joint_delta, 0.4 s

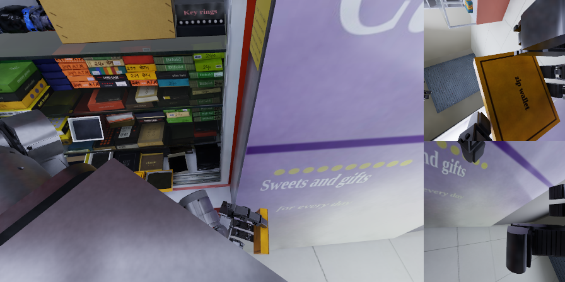R joints -104 89 -151 142 61 89 75, 429 -441 466, 71 18 -68, -21 98 4, 124, tips -60 -28 152, -103 -169 146, -79 -190 142, -6 -90 63. L joints -74 -106 -51 103 38 -81 44, 304 32 200, 50 -87 4, -3 -6 -100, 98, tips -58 61 142, -88 181 129, -55 188 129, -11 105 33. Torso joints 235. Base. Head 34 49. Camera 49 36 879, 54 37 -75, 57 -82 0

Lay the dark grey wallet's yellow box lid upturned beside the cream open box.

R498502501500512496509501t500500500i500500500m500500500r500500500 L499498497499497502499490t500500500i500500500m500500500r500500500 B500500500 E499500
